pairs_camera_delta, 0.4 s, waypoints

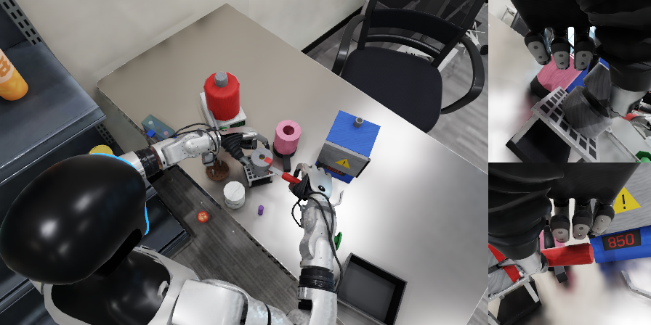R 118 43 755, -62 1 79, -44 83 -35, 16, tips 14 -89 135, 13 -119 134, 15 -88 86, 26 -92 78, 38 -100 70. L 32 -12 775, 62 77 17, 73 -64 25, 47, tips 1 74 132, 2 140 132, 11 95 81, 26 99 78, 41 102 69. Camera 781, 0 -45 -89

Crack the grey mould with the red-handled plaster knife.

R: position x=+15 y=+9 z=-4 rotation rx=-0.3 ry=+0.4 rz=+0.9 grip=-16 thumb thumb_x=+0 thumb_y=+1 thumb_z=+0 little little_x=+0 little_y=+0 little_z=+0 | L: position x=-2 y=-4 z=+2 rotation rx=+0.4 ry=-0.5 rz=-0.8 grip=-12 thumb thumb_x=+0 thumb_y=+0 thumb_z=+0
